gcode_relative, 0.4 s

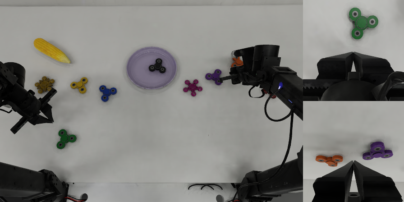R 408 -303 41, 56 13 -82, -21 98 1, 0. L 221 343 48, -14 -19 -97, -82 57 0, 0. Camera 4 -6 700, 41 1 -91, 0 -100 -1

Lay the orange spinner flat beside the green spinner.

T1 G91 G1 X-0.1 Y0.2 Z0.0 A-0.1 B-0.2 C0.0 S0.0
